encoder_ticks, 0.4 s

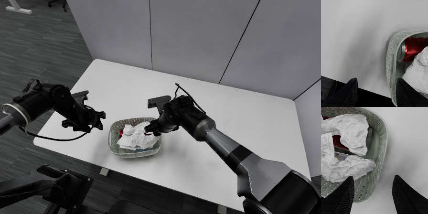R joints 50 109 -86 2 56 12, 270 34 152, 13 25 -96, 61 -78 -13, 41. L joints -1 67 -43 -9 64 -21, 198 273 159, 7 -13 -99, 45 -88 15, 41. Camera 25 -39 703, 52 16 -84, 29 -96 0
2618,3285,1069,2076,2689,2179,41,2035,2813,1559,1948,2773,1805,41

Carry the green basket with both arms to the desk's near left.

2598,3272,1098,2090,2660,2254,40,1956,2828,1558,1964,2756,1739,40
